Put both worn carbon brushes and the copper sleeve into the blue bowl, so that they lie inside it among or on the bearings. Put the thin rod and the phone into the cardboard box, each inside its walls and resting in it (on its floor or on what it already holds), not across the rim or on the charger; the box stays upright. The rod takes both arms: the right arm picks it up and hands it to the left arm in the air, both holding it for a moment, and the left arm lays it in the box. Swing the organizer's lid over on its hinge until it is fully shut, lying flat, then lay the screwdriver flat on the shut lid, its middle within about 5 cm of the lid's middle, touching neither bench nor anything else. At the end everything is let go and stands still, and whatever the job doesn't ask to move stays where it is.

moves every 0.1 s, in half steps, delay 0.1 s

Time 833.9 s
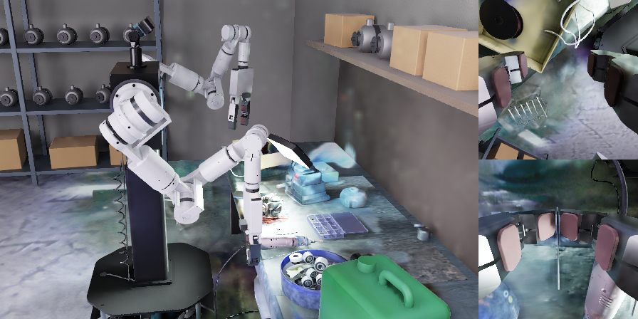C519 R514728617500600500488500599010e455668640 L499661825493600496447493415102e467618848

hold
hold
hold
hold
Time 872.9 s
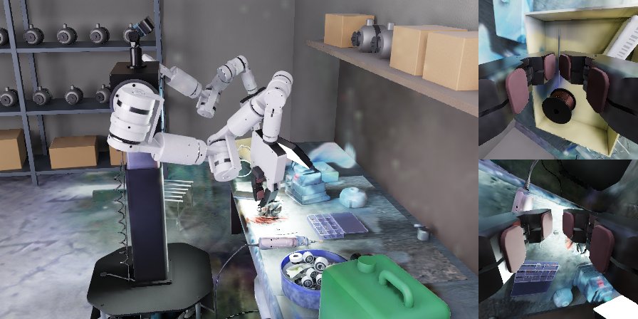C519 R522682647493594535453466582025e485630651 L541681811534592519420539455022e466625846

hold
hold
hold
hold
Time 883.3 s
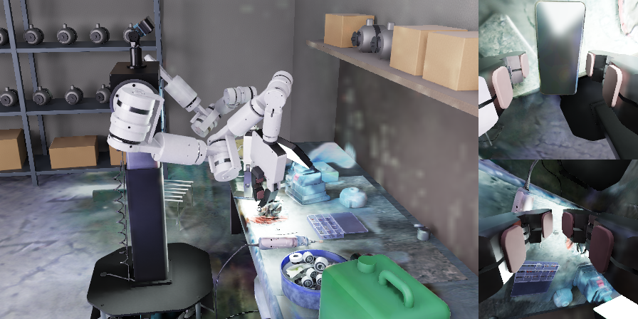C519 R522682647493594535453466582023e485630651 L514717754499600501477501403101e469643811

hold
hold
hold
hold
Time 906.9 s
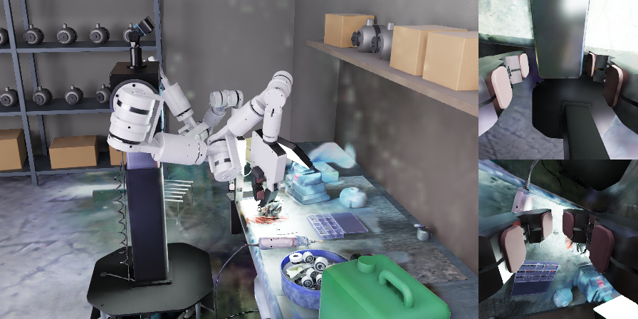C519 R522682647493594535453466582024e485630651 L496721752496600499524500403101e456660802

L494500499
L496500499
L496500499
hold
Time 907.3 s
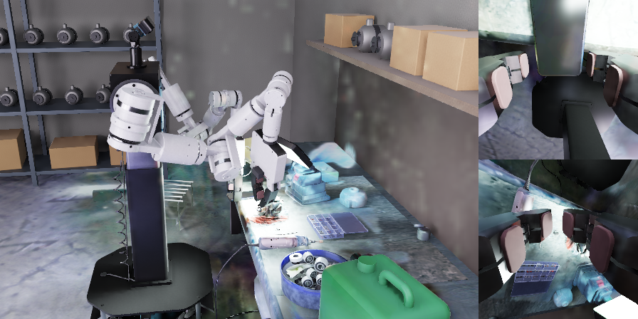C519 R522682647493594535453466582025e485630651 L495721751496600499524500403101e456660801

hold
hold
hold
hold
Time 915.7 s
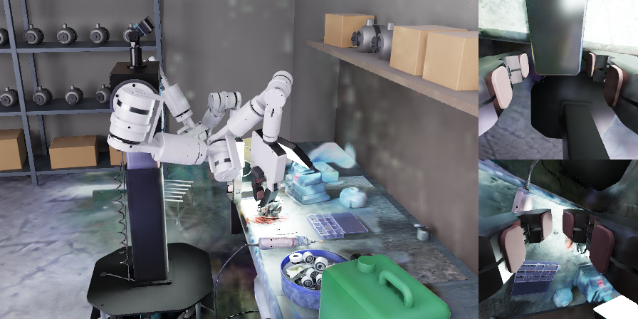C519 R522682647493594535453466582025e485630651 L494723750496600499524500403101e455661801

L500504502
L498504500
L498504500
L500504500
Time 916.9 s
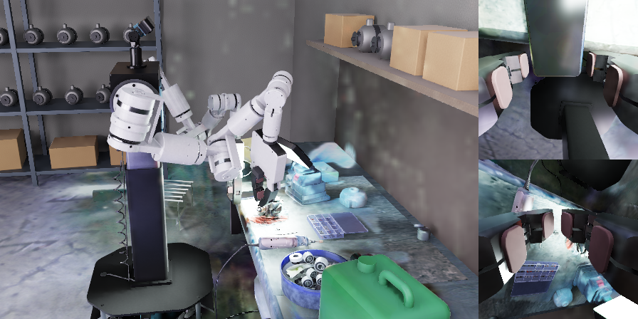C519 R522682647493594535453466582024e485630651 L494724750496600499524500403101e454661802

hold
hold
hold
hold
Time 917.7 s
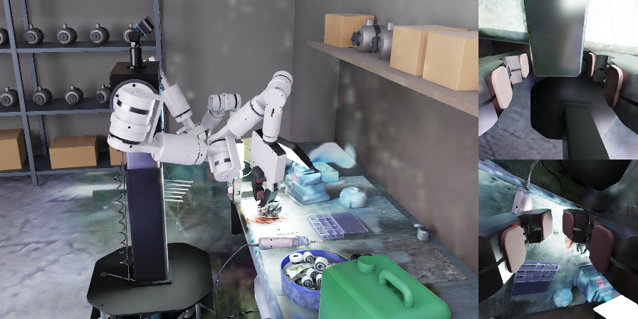C519 R522682647493594535453466582024e485630651 L494724750496600499524500403101e454661802

hold
hold
hold
hold
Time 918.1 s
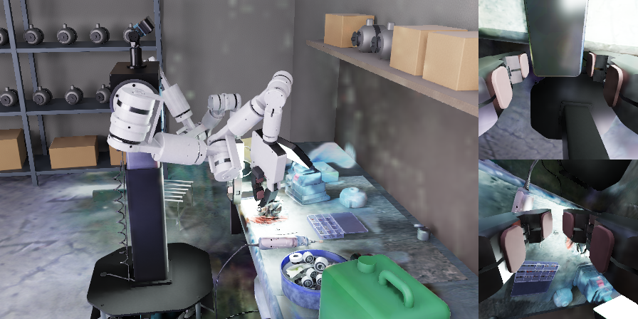C519 R522682647493594535453466582025e485630651 L494724750496600499524500403101e454661802

hold
hold
hold
hold
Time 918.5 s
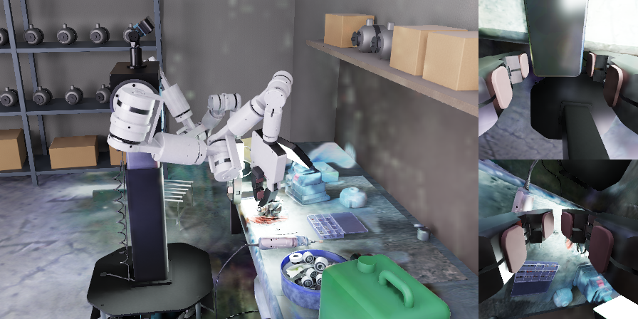C519 R522682647493594535453466582025e485630651 L494724750496600499524500403101e454661802

hold
hold
hold
hold
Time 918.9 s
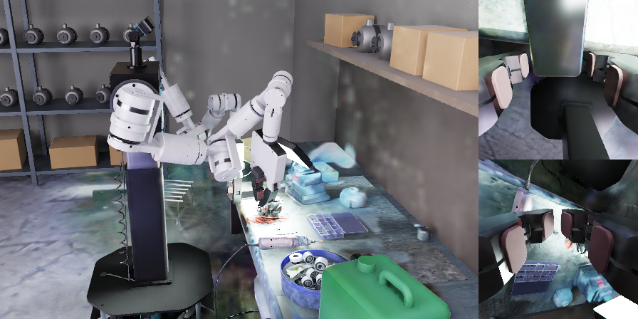C519 R522682647493594535453466582023e485630651 L494724750496600499524500403101e454661802

hold
hold
hold
hold
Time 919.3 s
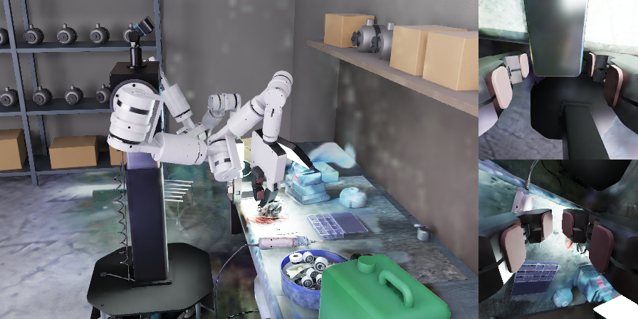C519 R522682647493594535453466582023e485630651 L494724750496600499524500403101e454661802

hold
hold
hold
hold
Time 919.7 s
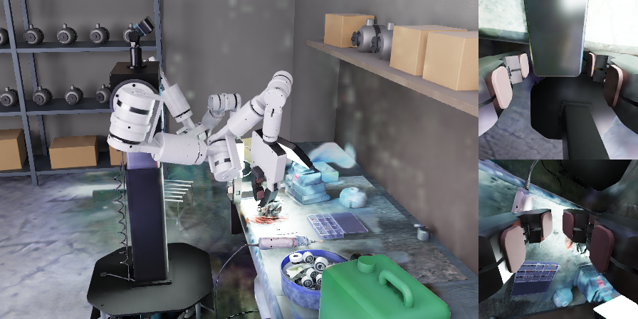C519 R522682647493594535453466582024e485630651 L494724750496600499524500403101e454661802

hold
hold
hold
L500500500500502500462
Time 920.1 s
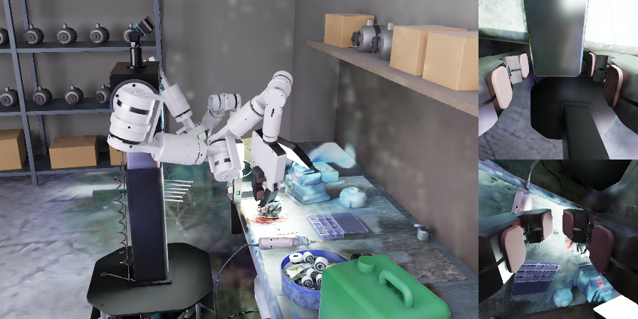C519 R522682647493594535453466582025e485630651 L494724750496600499524500403101e454661802

L500500500500500500462
L500500500500500500492
L500498500500500500512
L500498500500500500507
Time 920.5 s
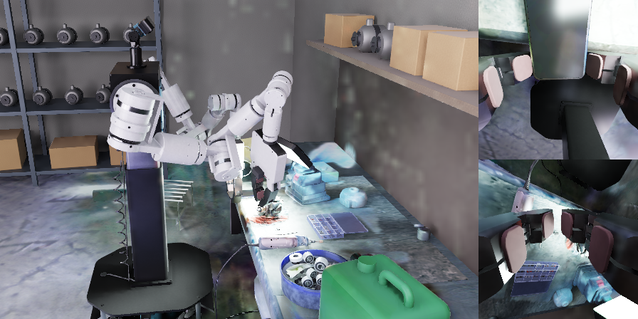C519 R522682647493594535453466582025e485630651 L494724750496600499524500403064e454662802

L502500500500500500506
L500500500500500500505
L500498500500500500505
L500498500500500500507
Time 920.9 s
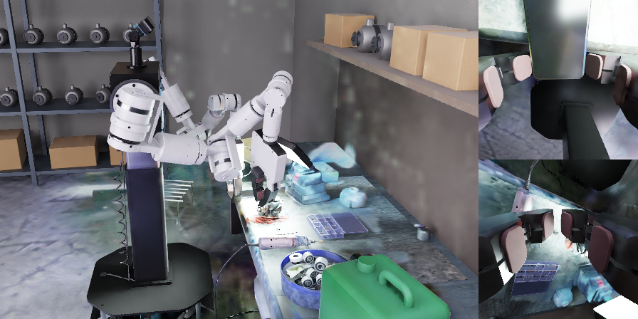C519 R522682647493594535453466582024e485630651 L494724750496600499524500403064e454661802

L500500500500500500507
L500494500500500500505
L500486500500500500505
L500484500500500500506
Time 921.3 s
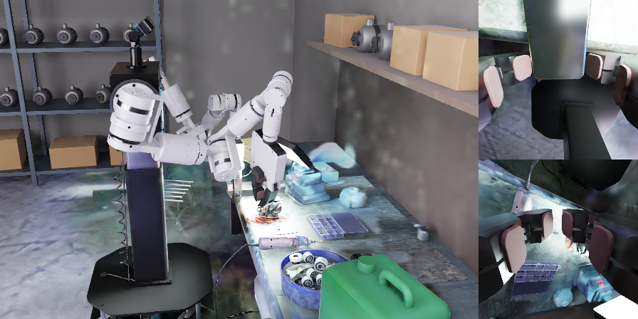C519 R522682647493594535453466582023e485630651 L494724751496600500524501403064e455661801

L500484500500500500506
L502492500500500500506
L502498498500500500507
L500498500500500500507
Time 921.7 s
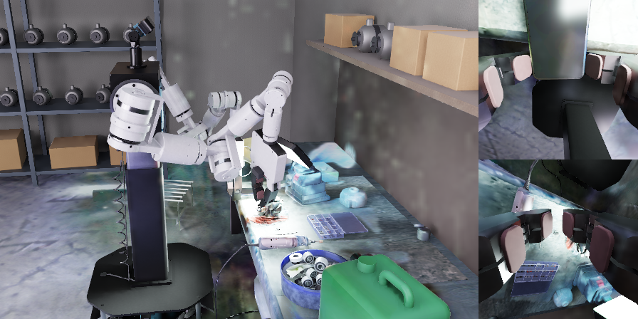C519 R522682647493594535453466582024e485630651 L494722751496600500524501403064e456660801

L500498500500500500505
L500500500500500500505
L500500500500500500506
L500500500500500500506
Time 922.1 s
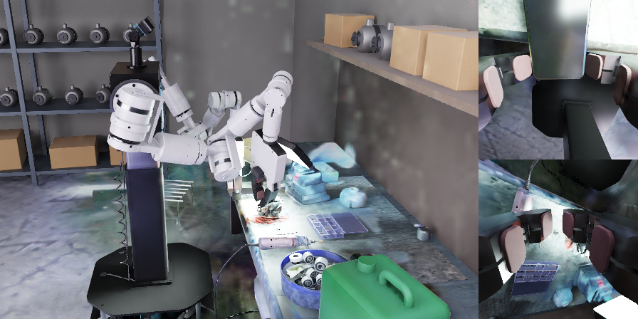C519 R522682647493594535453466582025e485630651 L494722750496600500524501403064e456660801

L500500500500500500506
L500500500500500500506
L500500500500500500505
L500500500500500500505
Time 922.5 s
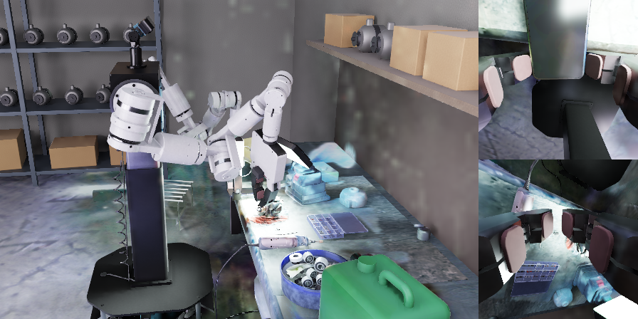C519 R522682647493594535453466582026e485630651 L494722750496600500524501403064e456660801

L500500500500500500506
L500500500500500500506
L500500500500500500505
L500500500500500500505
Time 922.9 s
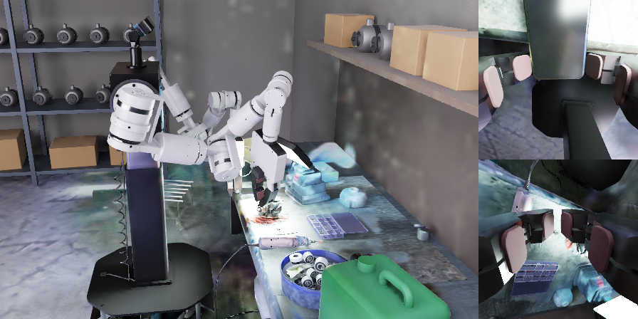C519 R522682647493594535453466582024e485630651 L494722750496600500524501403064e456660801

L500500500500500500506
L500500500500500500506
L500500500500500500506
L500500500500500500506
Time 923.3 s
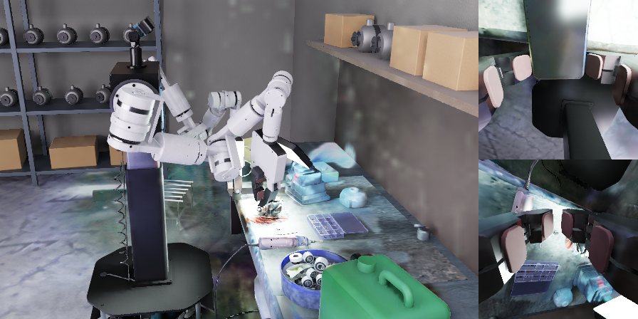C519 R522682647493594535453466582022e485630651 L494722750496600500524501403064e456660801

L500500500500500500505
L500500500500500500505
L500500500500500500506
L500500500500500500506
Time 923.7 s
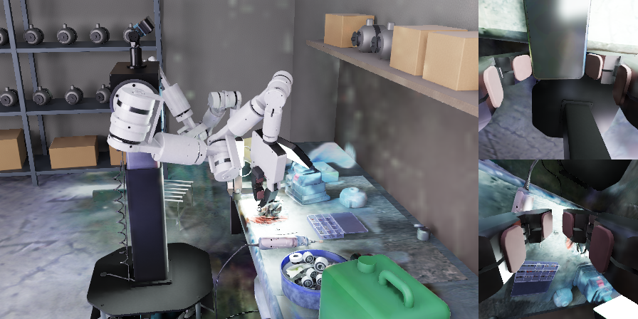C519 R522682647493594535453466582023e485630651 L494722750496600500524501403064e456660801

L500500500500500500506
L500500500500500500507
L500500500500500500506
L500500500500500500505
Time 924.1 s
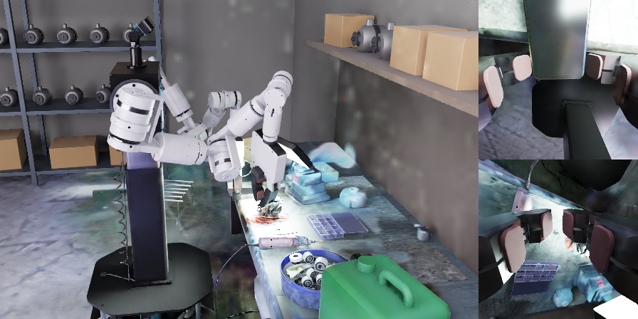C519 R522682647493594535453466582025e485630651 L494722750496600500524501403064e456660801

L500500500500500500506
L500500500500500500506
L500500500500500500506
L500500500500500500506
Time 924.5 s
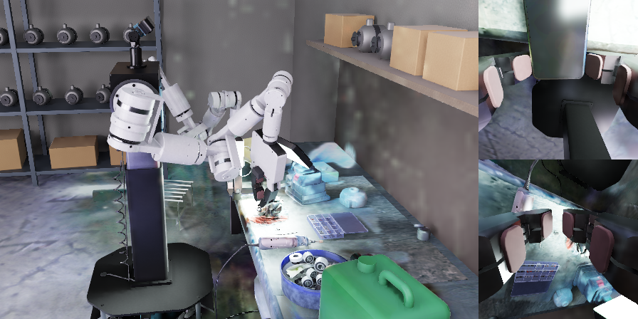C519 R522682647493594535453466582026e485630651 L494722750496600500524501403064e456660801

L500500500500500500506
L500500500500500500506
L500500500500500500505
L500500500500500500505
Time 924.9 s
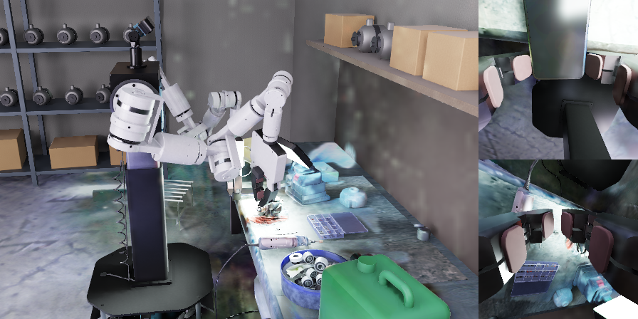C519 R522682647493594535453466582025e485630651 L494722750496600500524501403064e456660801

L500500500500500500506
L500500498500500500506
L500500500500500500506
L500500500500500500507
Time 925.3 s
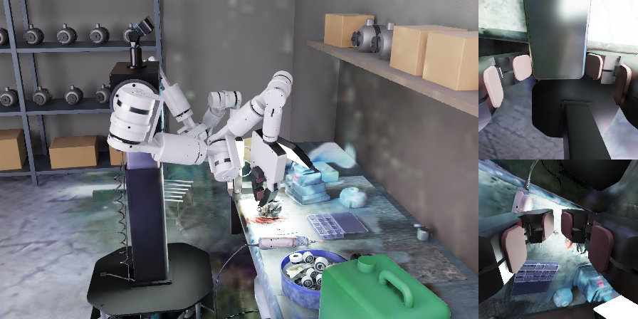C519 R522682647493594535453466582023e485630651 L494721750496600500524501403064e456660801

L500500500500500500507
L500500500500500500506
L500500500500500500505
L500500500500500500505
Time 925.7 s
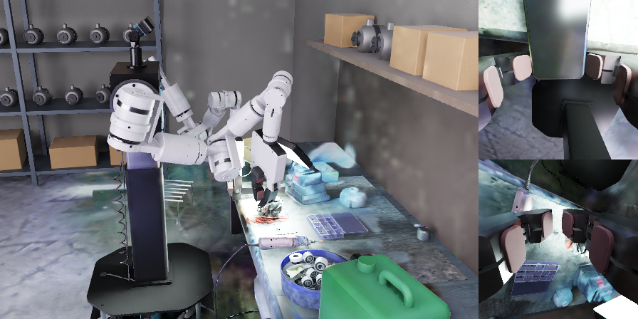C519 R522682647493594535453466582022e485630651 L494721750496600500524501403064e456660801

L500500500500500500506
L500500500500500500507
L500500500500500500506
L500500500500500500505
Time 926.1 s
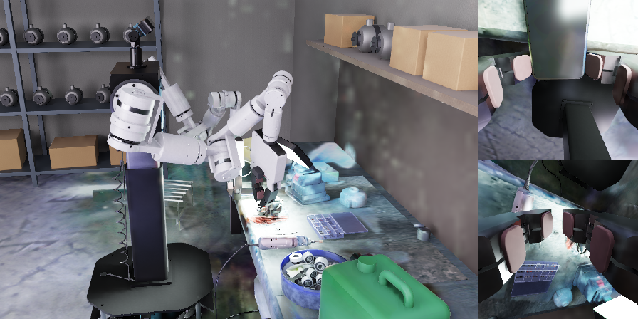C519 R522682647493594535453466582023e485630651 L494721750496600500524501403064e456660801

L500500500500500500506
L500500500500500500506
L500500500500500500506
L500500500500500500506
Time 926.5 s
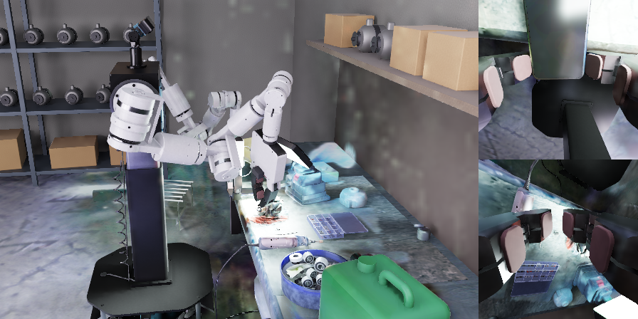C519 R522682647493594535453466582025e485630651 L494721750496600500524501403064e456660801

L500500500500500500506
L500500500500500500506
L500500500500500500506
L500500500500500500505
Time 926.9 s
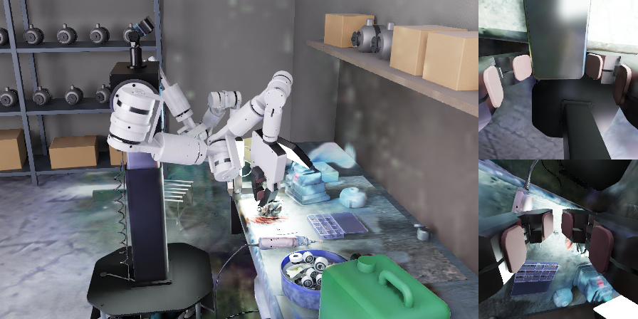C519 R522682647493594535453466582025e485630651 L494721750496600500524501403064e456660801

L500500500500500500505
L500500500500500500506
L500500500500500500506
L500500500500500500505
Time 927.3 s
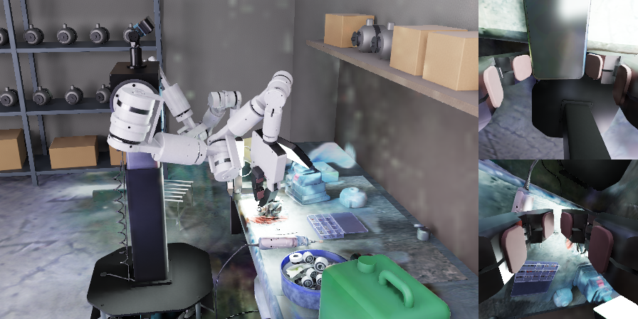C519 R522682647493594535453466582024e485630651 L494721750496600500524501403064e456660801

L500500500500500500505
L500500500500500500505
L500500500500500500505
L500500500500500500506
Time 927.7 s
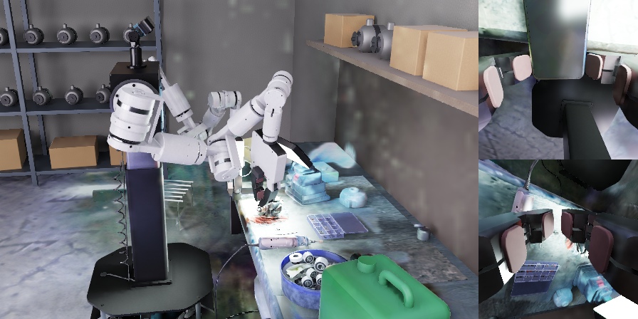C519 R522682647493594535453466582023e485630651 L494721750496600500524501403064e456660801

L500500500500500500506
L500500500500500500505
L500500500500500500506
L500500500500500500507
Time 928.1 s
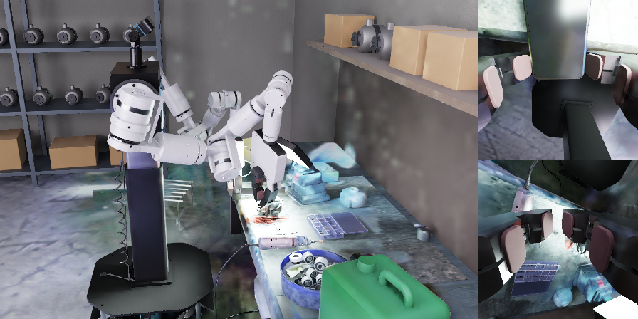C519 R522682647493594535453466582023e485630651 L494721750496600500524501403064e456660801

L500500500500500500506
L500500500500500500505
L500500500500500500506
L500500500500500500507
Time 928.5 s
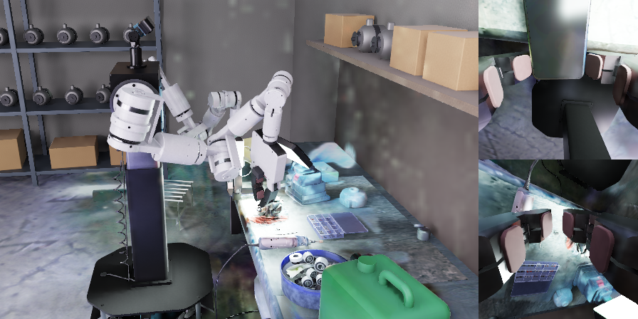C519 R522682647493594535453466582025e485630651 L494721750496600500524501403064e456659800

L504462501500506500506
L506426501500512500505
L512410498498514498505
L512410498498514498506
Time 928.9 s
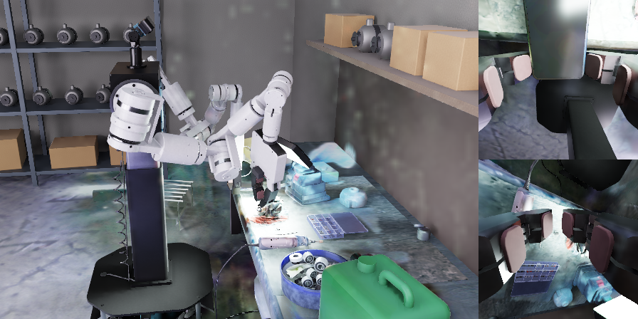C519 R522682647493594535453466582025e485630651 L495710751495600500517501401064e461654798

L514410498500512500507e551434499
L512410498500512500507e555424510
L516408504500514498506
L514410502500514498505
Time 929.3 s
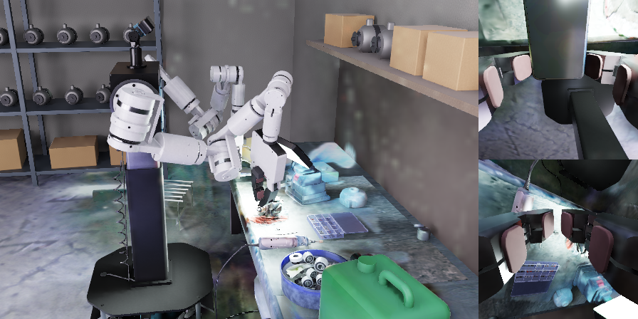C519 R522682647493594535453466582025e485630651 L497691751495600501507501400064e471640797

L512410498498512498505e541418508
L512410500498512500506e543410523
L511446506502508498506
L506484501500502498506
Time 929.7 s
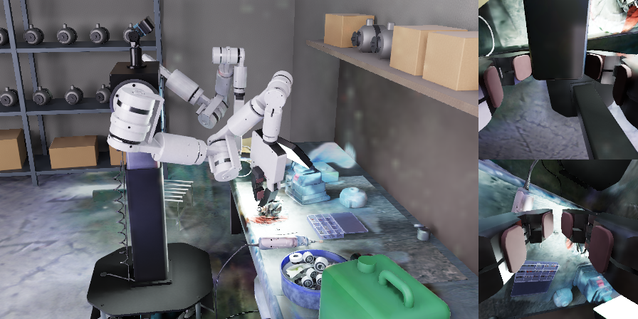C519 R522682647493594535453466582023e485630651 L499674751496600500499500400064e477627798

L502500502500500500507
L500500500500500500506
L500500500500500500505
L500500500500500500506
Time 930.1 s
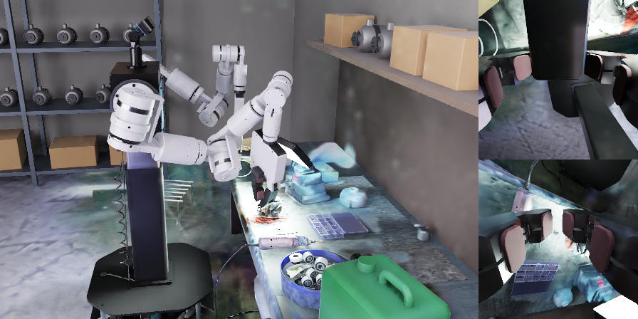C519 R522682647493594535453466582023e485630651 L499674751496600500499500400064e478626798

L500500500500500500506
L500500500500500500505
L500500500500500500505
L500500500500500500506
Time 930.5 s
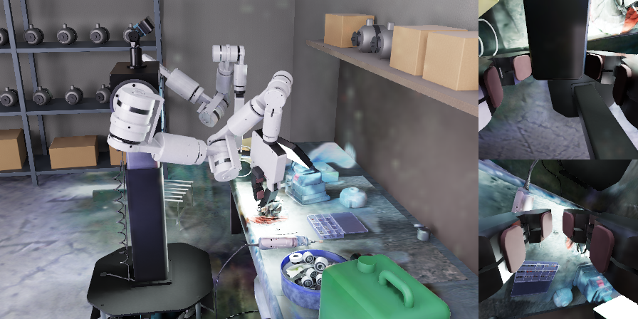C519 R522682647493594535453466582025e485630651 L499674751496600500499500400064e478626798

L500500500500500500507
L500500500500500500506
L500500500500500500505
L500500500500500500506
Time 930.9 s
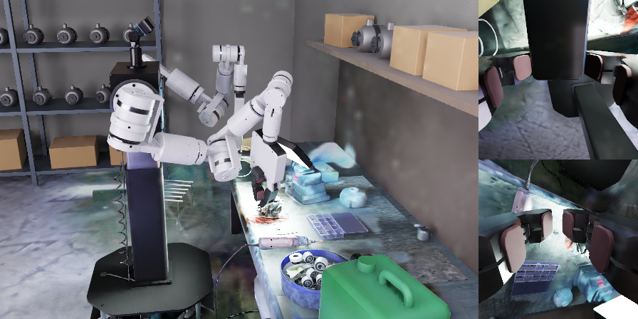C519 R522682647493594535453466582026e485630651 L499674751496600500499500400064e478626798

L500500500500500500507
L500500500500500500507
L502500502500500500506e500500500
L505502505500502500505e500498502
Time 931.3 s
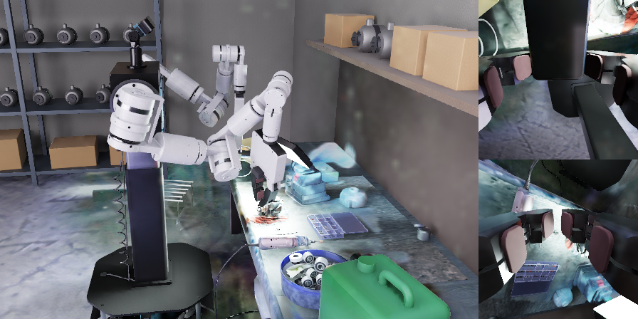C519 R522682647493594535453466582025e485630651 L499674751496600500498500400064e478626798

L511502510502506500505e501496504
L515502518504510501505e503492507
L521502523504512501505e503492510
L526502530504514501506e504492513
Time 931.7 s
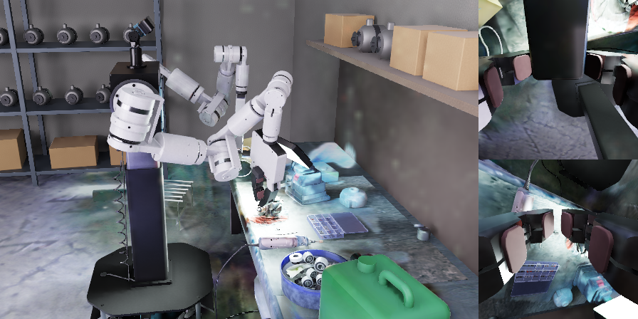C519 R522682647493594535453466582023e485630651 L502675754496600503491502400064e478625799

L529502535504516501506e504490515
L533502539506518501505e504488517
L536500546506520501505e506486517
L537500552506522503506e505486519
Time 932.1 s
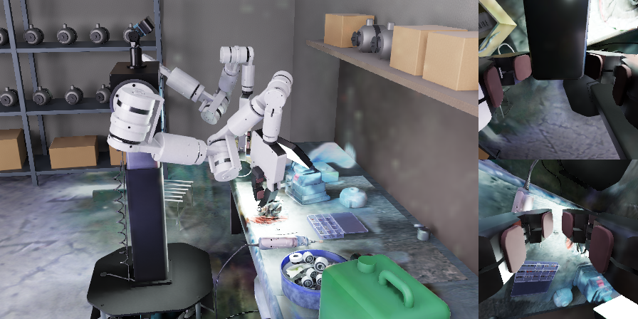C519 R522682647493594535453466582023e485630651 L508675762495600507476506403064e479622802

L536500556506524503507e505484521
L538500560506524503506e505482523
L537500564507524505505e505480521
L537498568507524505506e505480521
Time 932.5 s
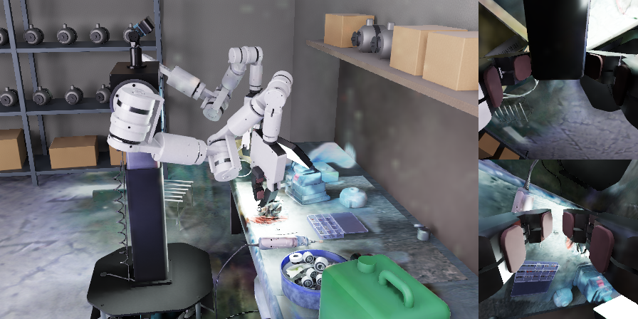C519 R522682647493594535453466582024e485630651 L516676774494599512457509410064e480619807

L534496570507526505506e503480523
L532496573507526507506e503480523
L530494573505526507506e503480523
L527492575505526509505e503480523
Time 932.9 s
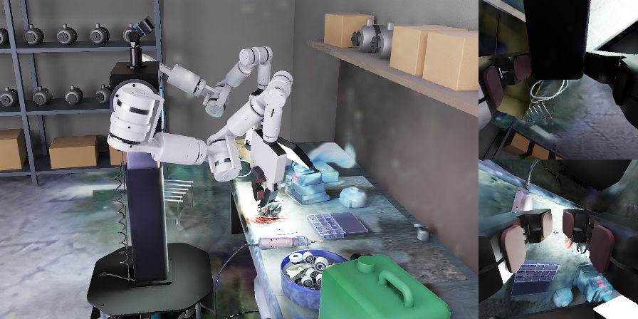C519 R522682647493594535453466582025e485630651 L523675789492598518439510422064e481615811

L523492574505524509505e503478521
L520492574505522509506e501480522
L518490571505522509507e501482520
L514490569503522508507e499482520
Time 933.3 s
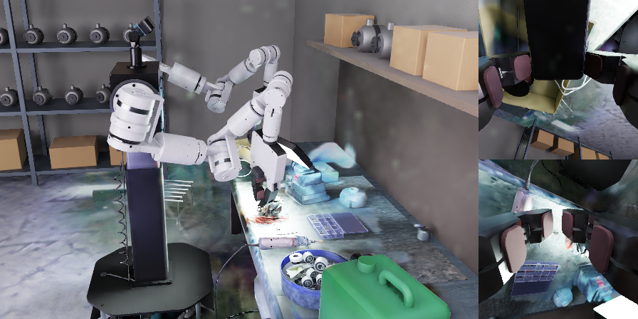C519 R522682647493594535453466582026e485630651 L527673804489597523424507435064e481611815

L511490564503520508506e499486520
L507490562503518508505e500486516
L506492553503516508505e500486514
L504494545501514506505e500488514
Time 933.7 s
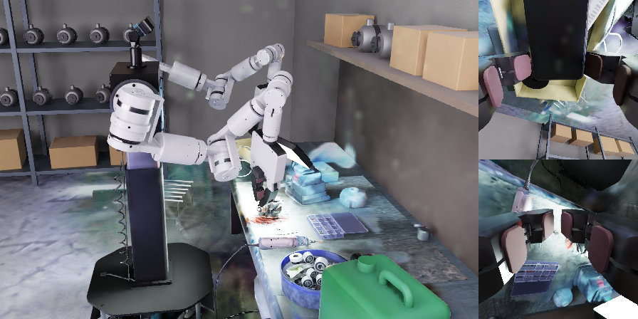C519 R522682647493594535453466582025e485630651 L529672817487596526415502447064e481608819

L502492541501512506506e498492514
L501494533501510504506e499492508
L501496522500506502505e499496506
L500498514500504502506e499496504
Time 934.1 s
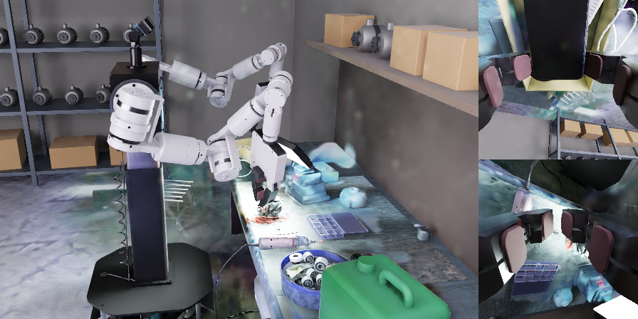C519 R522682647493594535453466582023e485630651 L529671823486595527411500454064e481606821

L499498506500502502507e500496500
L500498502500500500506
L500500500500500500505
L500502500500500500505
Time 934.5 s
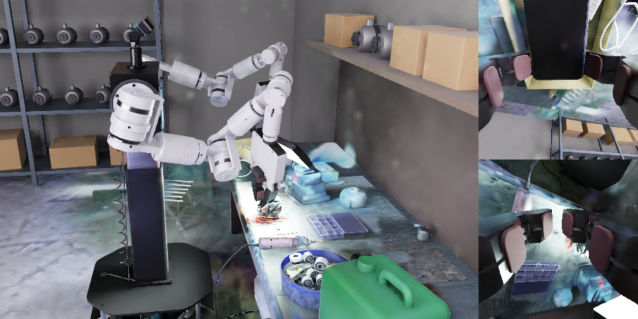C519 R522682647493594535453466582023e485630651 L529670824485595527411499454064e481606821

L500500500500500500505
L500500500500500500505
L500500500500500500505
L500500500500500500505
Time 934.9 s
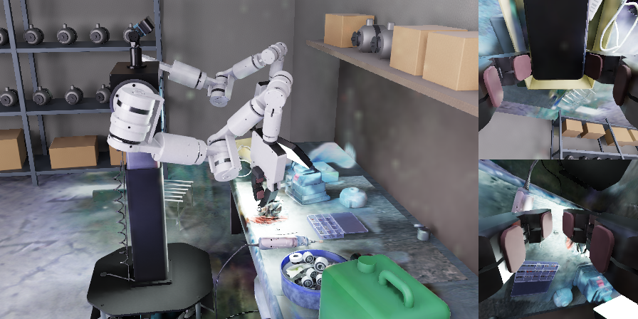C519 R522682647493594535453466582025e485630651 L529670824485595527411499454064e481606821

L500500500500500500505
L500500500500500500505
L500500500500500500505
L500500500500500500506
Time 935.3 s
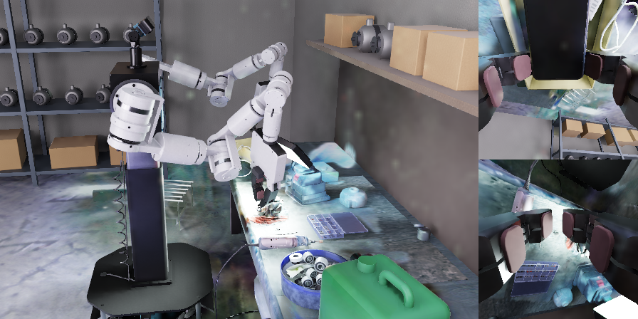C519 R522682647493594535453466582025e485630651 L529670824485595527411499454064e481606821

L500500500500500500507
L500500500500500500506
L500500500500500500505
L500500500500500500506
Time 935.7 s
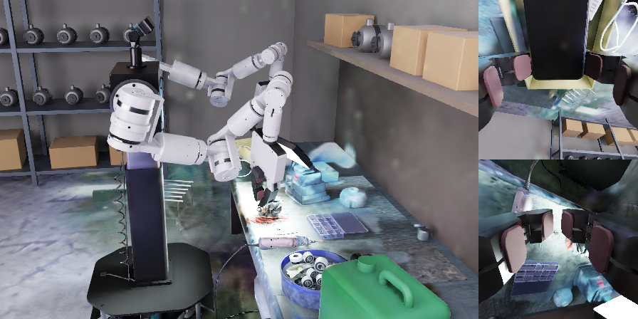C519 R522682647493594535453466582025e485630651 L529670824485595527411499454064e481606821

L500500500500500500507
L500500500500500500507
L500500500500500500506
L500500500500500500506
